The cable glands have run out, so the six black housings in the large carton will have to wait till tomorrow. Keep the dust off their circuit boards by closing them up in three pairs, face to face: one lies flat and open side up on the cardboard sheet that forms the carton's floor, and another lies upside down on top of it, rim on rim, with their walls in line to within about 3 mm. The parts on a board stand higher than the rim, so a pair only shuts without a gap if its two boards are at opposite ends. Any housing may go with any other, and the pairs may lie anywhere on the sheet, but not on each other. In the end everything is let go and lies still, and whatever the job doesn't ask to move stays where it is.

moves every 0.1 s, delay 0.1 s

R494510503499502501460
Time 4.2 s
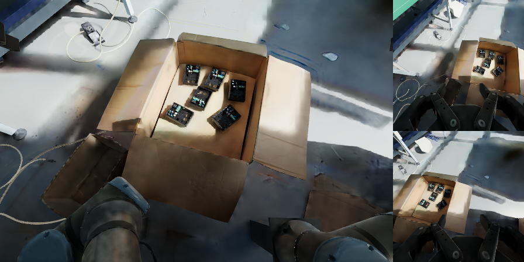C568 R592564317501588548600500498088 L407565319500589545600499500087

R489520506498504502460
R478539512496507503460
R473550516495509504465
R466561519494511504481
R466563520494511504490
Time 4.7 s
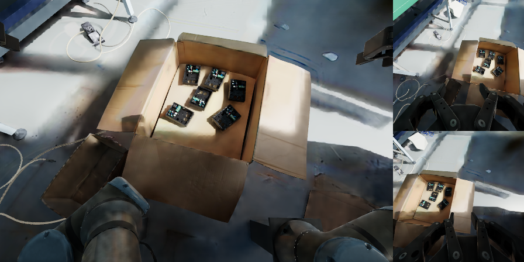C568 R583581322502591542599504487038 L407565319500589545600499500087

R464564520494511504500
R465564520494511505500
R464564519494512505500
R465565519494512504500
R464564519494512503500
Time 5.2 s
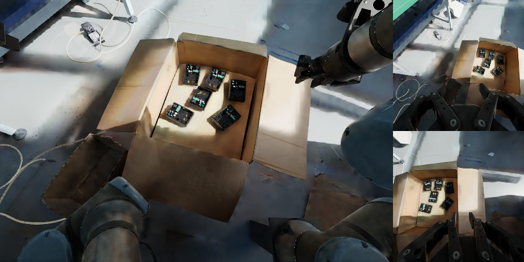C568 R567610331502594533595508469037 L407565319500589545600499500087

R465564520494512503500
R464564520493512503500
R465565520493512503500
R464565519493512503500
R464563520494513503500
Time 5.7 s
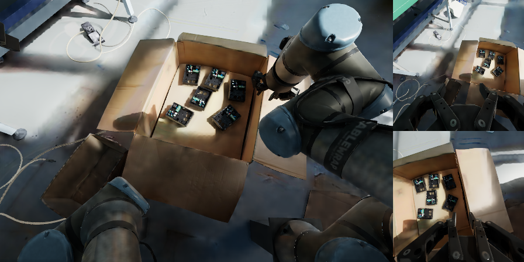C568 R551639340503597522587508451037 L407565319500589545600499500087

R464563520494513502500
R464563520495513502500
R464564520494512502500
R464564520494512502500
R464563521494512501500
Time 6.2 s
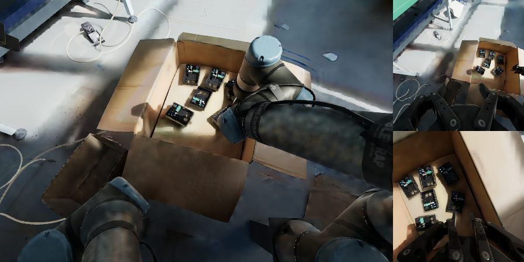C568 R535668349504599512576505435037 L407565319500589545600499500087

R464563520495512501500
R469555517495511501500
R473548515495509501500
R481533511497507500500
R486524508498505500500
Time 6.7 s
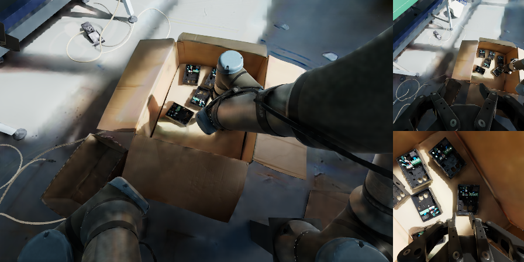C568 R522692356504600504564500424037 L407565319500589545600499500087

R493511503
R496504502
R499500501
hold
hold
R501510503 L508507505496502496460
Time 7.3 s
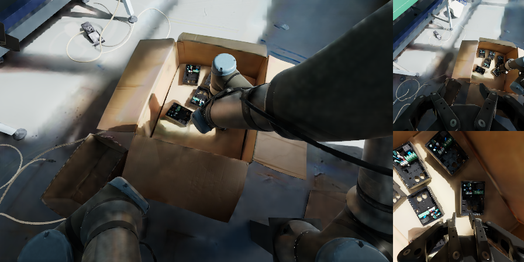C568 R520694356504600503563500422037 L407565319500589545600499500087

R504520506499500501500 L517514509491504493460
R506529508498500502500 L533527518483508486460
R506529508 L543534523478511482468
R503525505 L551541528474513478483
R502520503 L553541528474514477493
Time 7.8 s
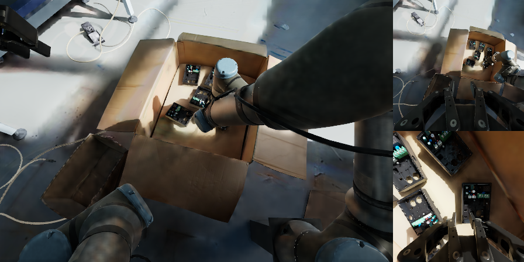C568 R522705359503600501562499422037 L422577327525595519597477491041

R501515502 L553542529474514476500
R501513502 L553542529475514474500
R500508501500500500463 L553542530475513473500
R500503501500500500463 L554542530476512473500
R500500500500500501463 L554541530477512472500
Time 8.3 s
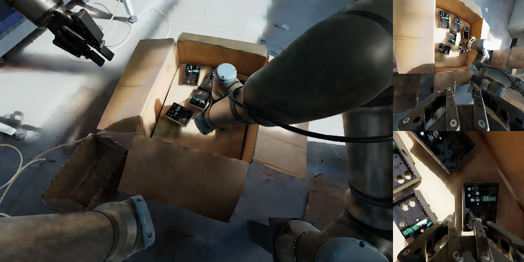C568 R523710359503600501563499422022 L446596340560576475576436489040

R500500500500500501478 L553541530477511471500
R500487500500500500495 L552541530478510470500
R500474500 L552542531478509470500
R493453498508488507500 L552541530479508469500
R485444495516477514500 L551540531479507469500
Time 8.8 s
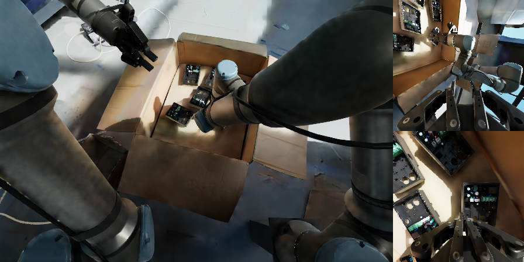C568 R522702359501600503564501423004 L470615353579528445538408508040

R477435492525465520496 L545535527482506473500
R473434491529463520496 L539531524485505477500
R472433490535461519496 L527522516489503484500
R472433489538463517496 L519517511492502488500
R473432490542466514496 L508508505496501494500
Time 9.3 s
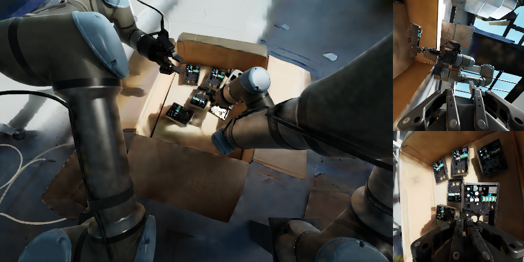C568 R511673355460584537585549481004 L485627362577488438508404528040

R473432489544469512496 L503504503
R474432489548473509496
R474434488550477507496
R476438489548482505496
R478443490545486504496
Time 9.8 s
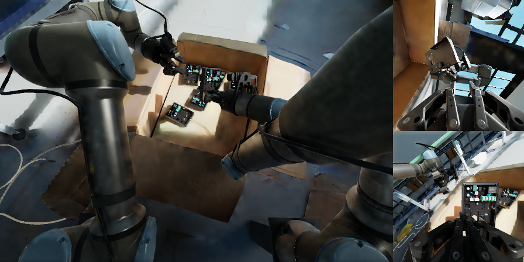C568 R499642351430538560571546554004 L486628363577486437506404529040

R484458492534491503496
R488470495525494502496
R495487498511497501496
R497494499505498500496
hold
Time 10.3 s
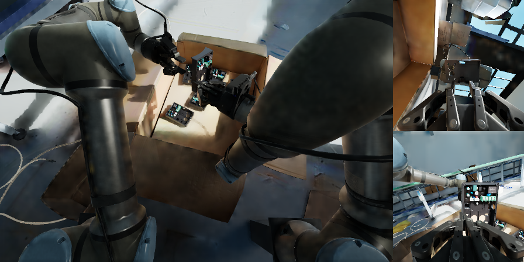C568 R494630348423514562563526573004 L486628363577486437506404529040

hold
hold
L509498492500499501500
L517495484500498501500
L522494481
L520493484500498500500
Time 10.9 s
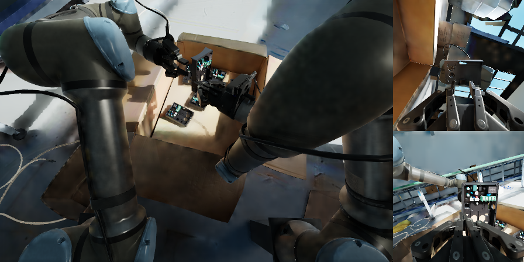C568 R494630348423514562563526573004 L490627359578486439506405529040

L516496488
L514496489
L507497494501500500460
L503498497501500500460
L500498500500500500460
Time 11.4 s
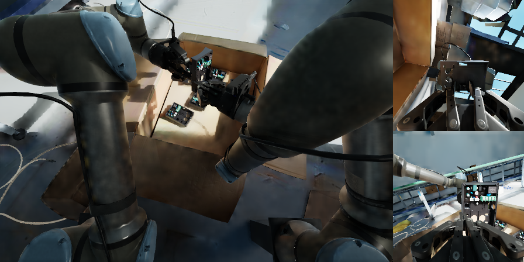C568 R494630348423514562563526573004 L495626355578486440505405529025

L500499500500500500475
R501499500500501500533 L500499500500500500483
R501500500500501500533 L500500500500500500484
R501500500500500500533 L500500500500500500484
R500499499500500500522
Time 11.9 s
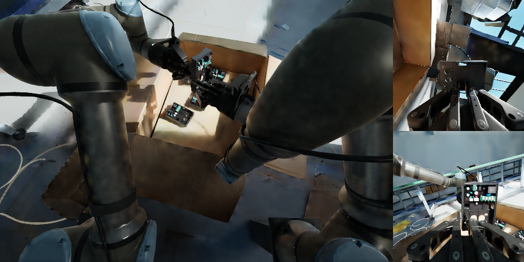C568 R494630348423514563564525573029 L495626355578486440505405530016

R509498493500500500508 L492507503503500504490
R517497486 L484514506506500507490
R527510494492501497500 L477535499516501519490
R518511501491501497500 L485529496515501516490
R520522512485503494500 L485541489521500524490
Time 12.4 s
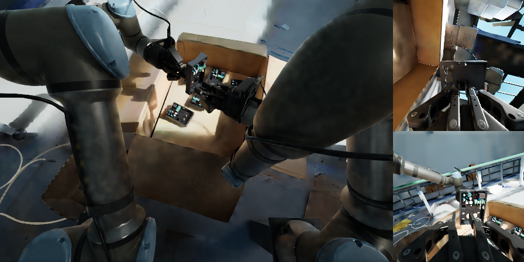C568 R501632347424521562565528570037 L489636355578508438522404515017

R510513506491502497500 L491526495514500515490
R521531518481505492500 L484542489521500525490
R512521513487503495500 L489527494514501516490
R523536524478505491500 L482545488523501527490
R524542526475507489500 L479554488527502531490
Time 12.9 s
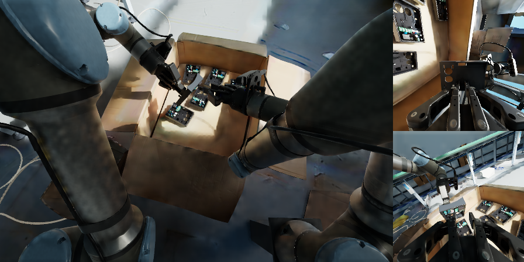C568 R507643352430540559571536560037 L483651352570545445549413491017

R535557538466511485500 L473572483536502542490
R533556537468514484500 L472572484536503542490
R535557538469515483500 L471570484535503542490
R534557536471517481500 L474562486531503538490
R535556537472517481500 L478554488527503533490
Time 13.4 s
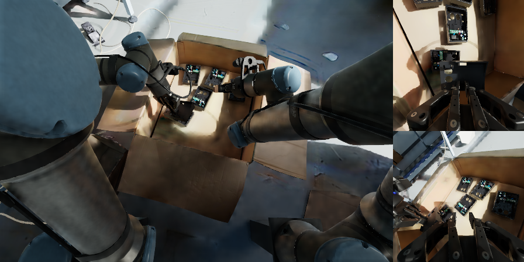C568 R523669369457581539590536524037 L470683345519597484586475455016

R534557536473519480500 L485538491519502523490
R535557536474519479500 L489528492513501516490
R531550531479517480500 L495512497505500508490
R527543527482515482500 L499505498502500504490
R519530518488511488500
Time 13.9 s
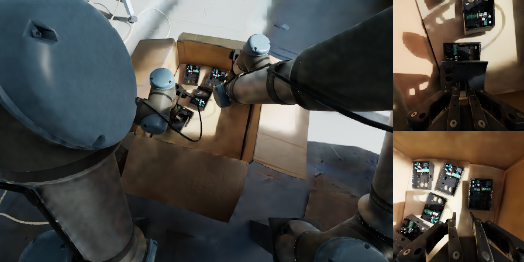C568 R537692384493599512599508490037 L466694342495600502587506452016

R513522513491508492500
R507510505496504496500
R503504503498502498500
hold
hold
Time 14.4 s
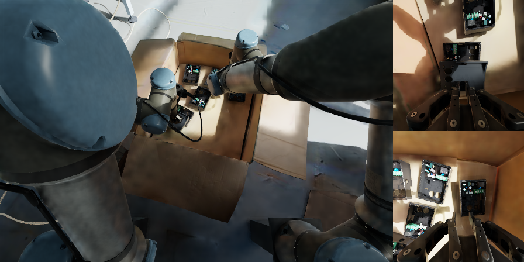C568 R540698387501600505598500483037 L466694342495600502587506452017

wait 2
R500508504501499501500 L505502509
R500516508501498501500 L510504519
R500522511501497502500 L515506528
R500522510500497501500 L516507529
R500519506 L513508523
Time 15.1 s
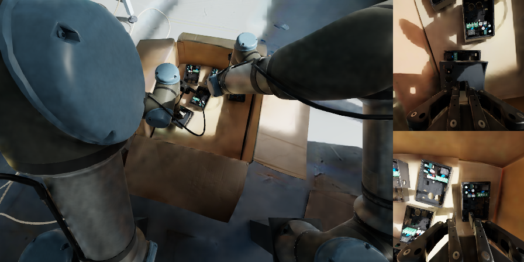C568 R540704390499600506599502485037 L470695350495600503587506452017

R500516503 L509509517
R501513501 L504509507
R501512501 L502509504
R501508501501499500463 L500509500
R500503501501499500463 L499509501
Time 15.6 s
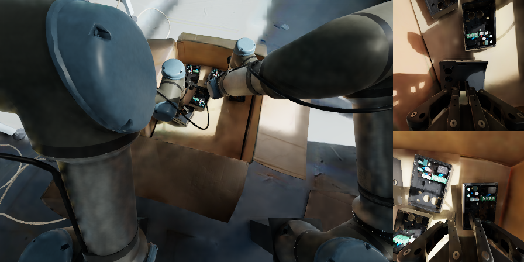C568 R540710391499600506599502486037 L473699355495600503587506452017

R500500500500499500463 L499506500500500500534
R501500499499500500479 L500503500500500500534
R500487499500500500495 L500501500500500500534
R500474500 L500501500499500500525
R490456491506499507500 L500490499499500499513
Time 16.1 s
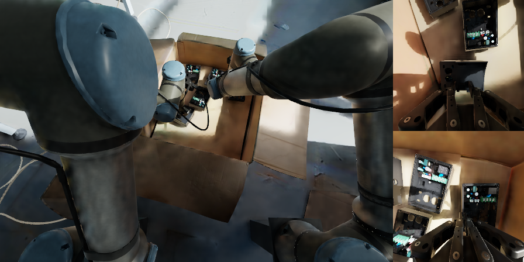C568 R540706391499600506599502487004 L473700355495600503587506452049

R480448482511497513496 L501480499
R468439471517495521496 L505462502490495489490
R464436468519494522496 L509452505480490479490
R461435465521494524496 L512440509471485469490
R461436465522494524496 L513437509468484468500
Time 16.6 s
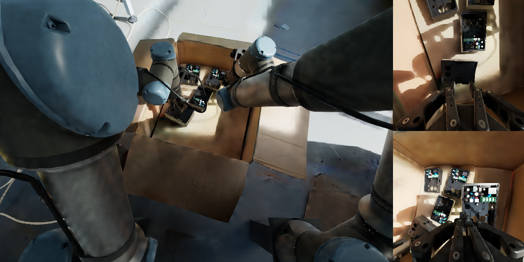C568 R527680380470591528595532497004 L475684356517597483590478462040

R461436465523494524496 L513434510465485468500
R461436465523495524496 L513434510464486469500
R461435464523496523496 L513436509462488470500
R462435464523496523496 L513436510461489471500
R462435464523496522496 L512435510459492472500
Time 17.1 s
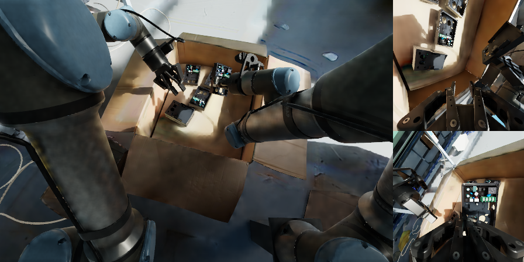C568 R510651364438558553576561522004 L482654360564555445570429510040

R463436464523496522496 L512435510458493473500
R467444467521497520496 L510442510462496476500
R471451471519498518496 L509449510466497479500
R479466480513499513496 L506465507476499485500
R485476486509499509496 L505475505483499489500
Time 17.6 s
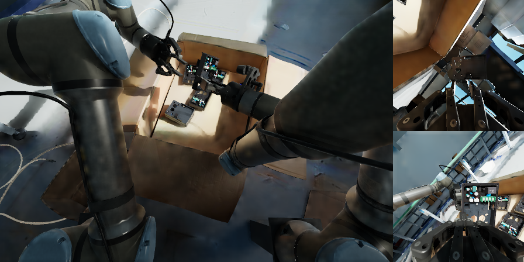C568 R495626350424518562554570546004 L486628364577494436541428556040

R494490494503500504496 L502490502492499495500
R498496497 L500496501497499498500
hold
hold
hold
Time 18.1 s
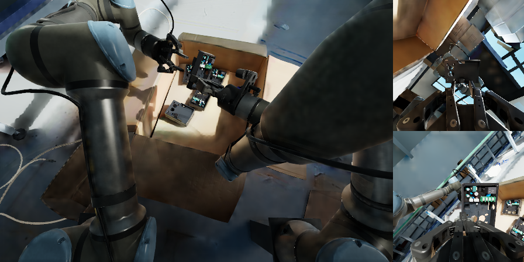C568 R494624349423514562552570548004 L487625364577486437537430561040

hold
L508498493
L517497486500501499500
L521496482
L519496484
L515497487
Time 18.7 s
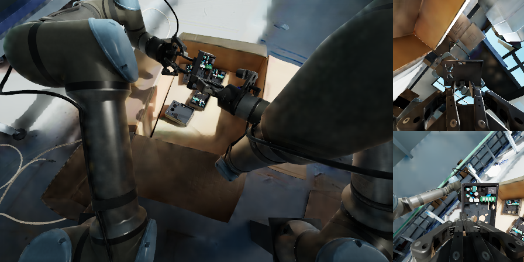C568 R494624349423514563552570548004 L492624359576486437537430561040

L513497489
L507499494500500500460
L503499498500500500460
L500500501500500500460
L500500501500500500475
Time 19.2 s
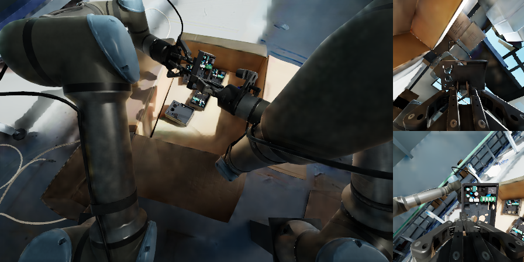C568 R494624349423514563552570548004 L495623356576486437537430561017

R500500500500500500533 L500501500500500500484
R500500500500500500533 L500501500500500500484
R500500500500500500533 L499501500500500500484
R500500499500500500522
R509499492500500500508 L496507507500500504490
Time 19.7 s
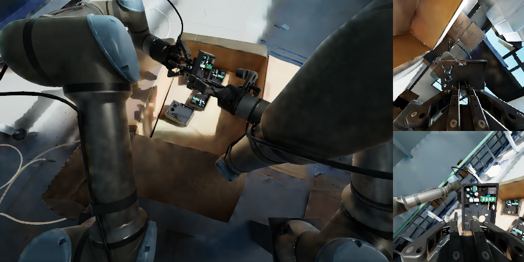C568 R494624349423514563552570548037 L495623356576486437537430561016

R518497485 L493514512501500509490
R536501485495499496500 L503534516503499526490
R547505490490497491500 L515551514504498539490
R564512495483495486500 L526560514506496549490
R572515496480494484500 L527562514506494550490
